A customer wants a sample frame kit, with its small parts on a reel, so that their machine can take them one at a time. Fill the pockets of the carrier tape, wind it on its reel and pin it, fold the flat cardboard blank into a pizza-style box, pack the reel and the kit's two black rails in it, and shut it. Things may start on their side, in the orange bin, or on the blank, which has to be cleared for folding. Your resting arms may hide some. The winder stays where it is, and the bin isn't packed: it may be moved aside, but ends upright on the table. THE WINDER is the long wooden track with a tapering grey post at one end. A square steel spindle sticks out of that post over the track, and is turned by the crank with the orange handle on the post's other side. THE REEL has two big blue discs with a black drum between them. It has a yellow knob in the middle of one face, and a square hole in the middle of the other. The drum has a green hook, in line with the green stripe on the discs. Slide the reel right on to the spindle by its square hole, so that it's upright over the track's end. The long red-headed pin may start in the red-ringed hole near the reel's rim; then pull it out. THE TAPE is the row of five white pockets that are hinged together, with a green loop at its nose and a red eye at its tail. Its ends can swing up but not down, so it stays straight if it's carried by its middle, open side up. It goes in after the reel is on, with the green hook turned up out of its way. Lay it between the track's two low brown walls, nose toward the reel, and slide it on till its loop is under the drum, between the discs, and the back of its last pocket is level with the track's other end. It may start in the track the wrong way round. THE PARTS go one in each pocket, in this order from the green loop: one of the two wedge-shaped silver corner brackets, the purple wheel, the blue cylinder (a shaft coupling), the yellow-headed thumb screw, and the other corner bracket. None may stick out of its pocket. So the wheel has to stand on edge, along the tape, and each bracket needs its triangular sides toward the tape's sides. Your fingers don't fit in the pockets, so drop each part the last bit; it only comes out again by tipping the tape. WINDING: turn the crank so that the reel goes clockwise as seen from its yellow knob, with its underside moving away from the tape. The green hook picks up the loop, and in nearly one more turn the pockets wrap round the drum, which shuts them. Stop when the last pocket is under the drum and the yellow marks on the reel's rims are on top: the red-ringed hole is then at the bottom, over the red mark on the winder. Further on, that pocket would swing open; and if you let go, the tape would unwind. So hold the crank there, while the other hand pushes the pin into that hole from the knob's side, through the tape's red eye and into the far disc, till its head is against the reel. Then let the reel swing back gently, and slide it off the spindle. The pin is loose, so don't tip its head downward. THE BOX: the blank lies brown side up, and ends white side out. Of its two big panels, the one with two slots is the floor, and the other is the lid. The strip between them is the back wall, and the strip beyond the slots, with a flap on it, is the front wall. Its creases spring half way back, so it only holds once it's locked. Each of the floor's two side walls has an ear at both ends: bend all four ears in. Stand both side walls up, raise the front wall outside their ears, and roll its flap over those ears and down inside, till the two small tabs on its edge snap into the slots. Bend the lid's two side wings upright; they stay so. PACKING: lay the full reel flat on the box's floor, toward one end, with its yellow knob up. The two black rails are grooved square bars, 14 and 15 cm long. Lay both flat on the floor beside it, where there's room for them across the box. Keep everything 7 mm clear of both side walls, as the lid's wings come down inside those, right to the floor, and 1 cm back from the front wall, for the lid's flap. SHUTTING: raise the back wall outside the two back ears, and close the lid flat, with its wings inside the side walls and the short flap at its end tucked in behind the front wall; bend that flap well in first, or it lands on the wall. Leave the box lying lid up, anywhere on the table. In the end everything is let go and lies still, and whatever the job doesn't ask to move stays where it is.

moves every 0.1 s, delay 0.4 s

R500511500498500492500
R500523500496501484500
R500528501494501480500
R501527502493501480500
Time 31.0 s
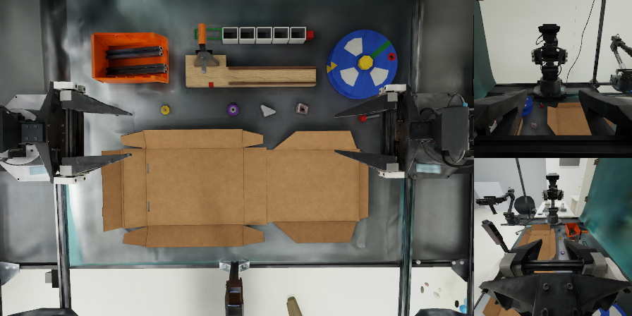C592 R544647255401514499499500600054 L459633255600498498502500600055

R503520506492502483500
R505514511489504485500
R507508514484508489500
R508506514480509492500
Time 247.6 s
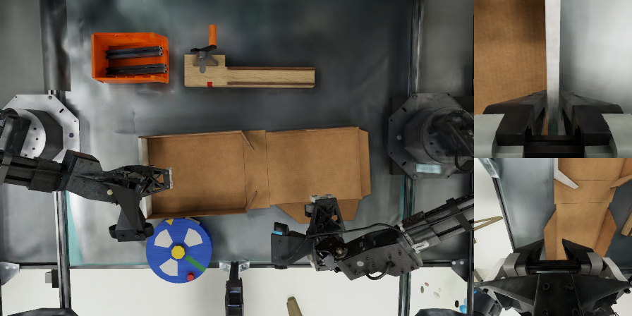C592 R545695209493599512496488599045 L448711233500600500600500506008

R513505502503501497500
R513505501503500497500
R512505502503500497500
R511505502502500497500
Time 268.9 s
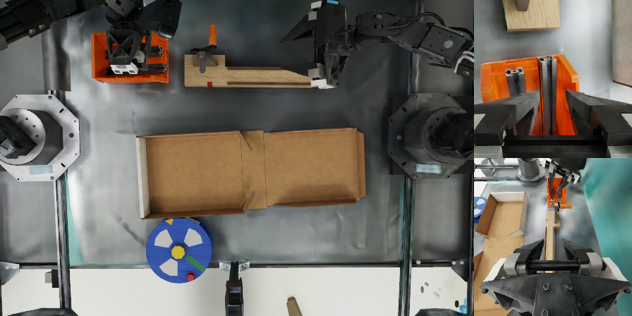C592 R525676296422563499499500600044 L452694297513592464509535593027

L500506499
L501512498
L501511498
L501510497
L500510497
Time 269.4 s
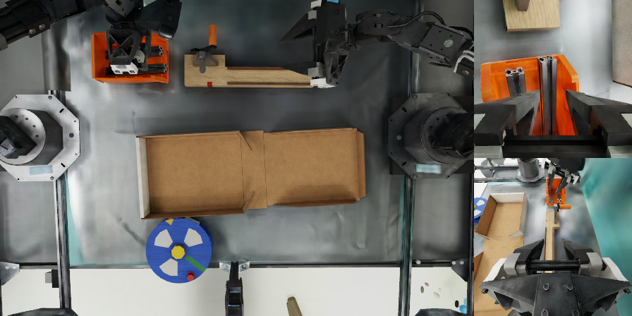C592 R525675296422562499499500600044 L452695297513593464509535593027

L500508497
L500508497
L501508498
L501506498
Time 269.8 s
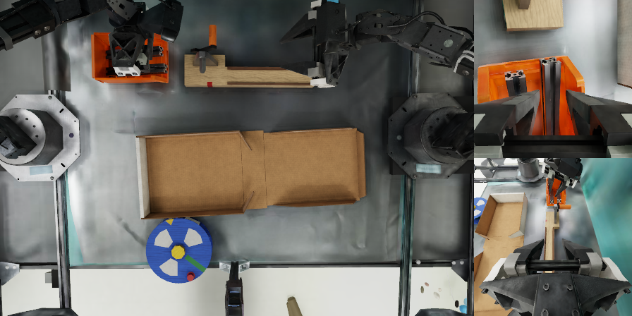C592 R525675296422562499499500600044 L452699297513593464509535593027

L500506498
L500507497
L500506498
L500503498
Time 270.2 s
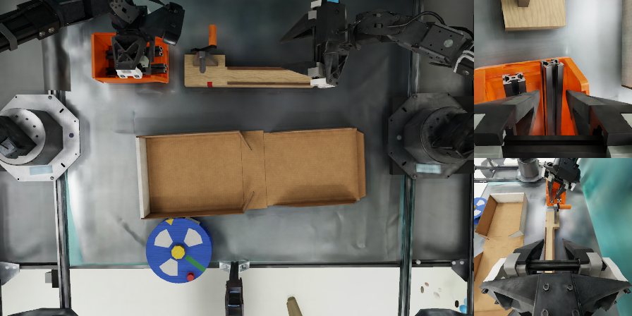C592 R525675296422562499499500600044 L452701296513593465509535593027

L500502499
hold
hold
hold
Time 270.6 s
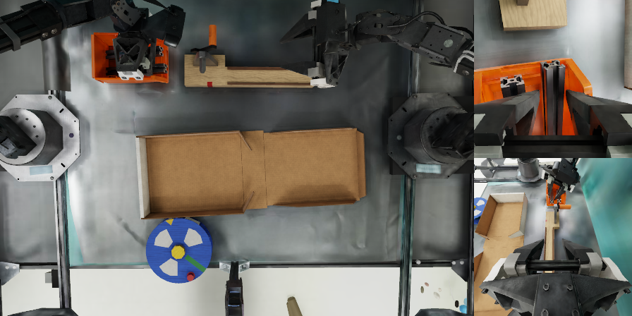C592 R525675296422562499499500600044 L453703296513592464509535593027

L500501500500500500474
L499501500500500500474
L499500500500500500480
L499500500500500500480
L499500500500500500480
hold
